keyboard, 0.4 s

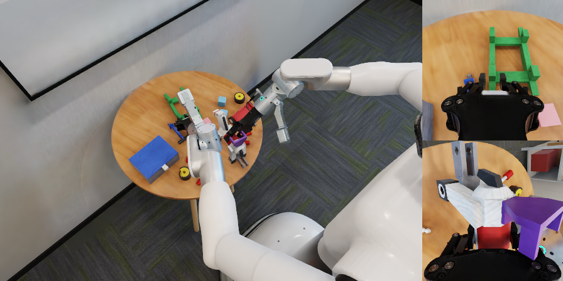R 77 821 489, -61 70 -36, -60 -71 -36, 40. L -103 877 605, -40 57 71, 87 0 49, 22. Camera 932, 0 86 50, 100 0 0

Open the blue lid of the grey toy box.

R> a24 f29 s16 q9 x40
